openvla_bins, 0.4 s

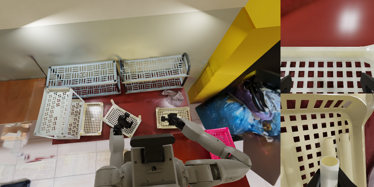R 249 207 1387, -26 -7 96, 10 -99 -4, 19. L -108 224 1402, 36 -28 89, 86 46 -20, 87. Camera 1431, -1 -39 -92

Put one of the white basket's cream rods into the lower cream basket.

128 128 128 128 128 128 0 128 129 129 125 127 127 249
